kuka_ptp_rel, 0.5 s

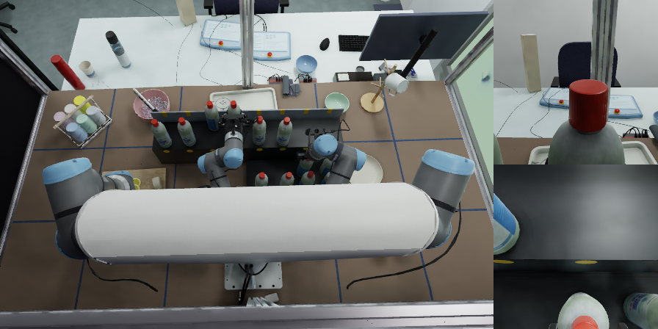R joints 35 -76 128 -96 99 66, 412 -276 216, 26 0 -97, -1 -100 0, 58. L joints -26 -132 -94 -113 -42 -63, 620 64 296, 94 -1 -34, -1 -100 0, 58. Camera -149 16 1496, 39 0 -92, -3 -100 -1

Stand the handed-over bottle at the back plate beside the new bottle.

R: GRIP(58.3)
L: PTP_REL {A1 -0.06, A2 -0.04, A3 0.07, A4 -0.04, A5 -0.05, A6 0.02}
L: GRIP(19.0)
